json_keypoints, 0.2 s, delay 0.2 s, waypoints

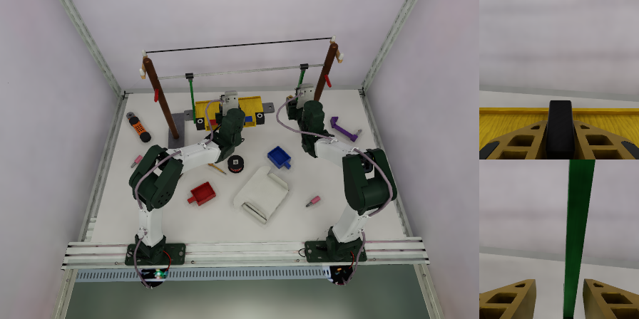R 511 -200 207, 98 11 -18, 12 -99 1, 31. L 488 49 204, 98 9 -17, 9 -100 0, 16. Camera -172 10 950, 50 0 -87, -1 -100 -1
{"right": {"points": [393.6, -213.1, 227.9, 508.0, -174.2, 206.4, 513.9, -225.0, 206.7]}, "left": {"points": [370.7, 39.0, 224.5, 490.0, 31.4, 203.9, 486.8, 67.2, 203.7]}}

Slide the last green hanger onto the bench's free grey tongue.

{"right": {"points": [403.3, -215.9, 224.5, 518.2, -179.6, 202.3, 523.1, -229.2, 202.4]}, "left": {"points": [370.6, 39.2, 224.1, 489.3, 39.4, 203.9, 487.6, 59.3, 203.9]}}
